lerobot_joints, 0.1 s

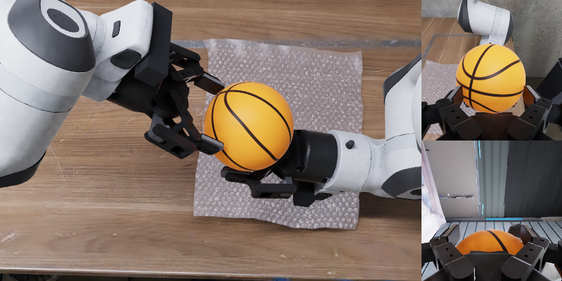R joints -4 30 -4 -136 87 72 -30, 420 -36 197, 0 97 26, -100 0 1, 85. L joints -1 -13 -14 -144 -68 123 74, 415 -21 273, -1 -77 -64, -100 1 1, 85. Camera 20 -20 883, 51 1 -86, 2 -100 0
{"right_j1.pos": -3.5, "right_j2.pos": 30.0, "right_j3.pos": -4.3, "right_j4.pos": -136.2, "right_j5.pos": 87.5, "right_j6.pos": 71.5, "right_j7.pos": -30.4, "right_grip.pos": 100, "left_j1.pos": -1.1, "left_j2.pos": -12.6, "left_j3.pos": -14.2, "left_j4.pos": -143.7, "left_j5.pos": -67.9, "left_j6.pos": 122.5, "left_j7.pos": 73.8, "left_grip.pos": 100}

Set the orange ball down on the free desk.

{"right_j1.pos": -5.4, "right_j2.pos": 28.2, "right_j3.pos": -5.8, "right_j4.pos": -139.2, "right_j5.pos": 83.8, "right_j6.pos": 70.3, "right_j7.pos": -32.1, "right_grip.pos": 100, "left_j1.pos": -1.5, "left_j2.pos": -17.5, "left_j3.pos": -15.0, "left_j4.pos": -146.4, "left_j5.pos": -65.8, "left_j6.pos": 122.9, "left_j7.pos": 70.6, "left_grip.pos": 100}
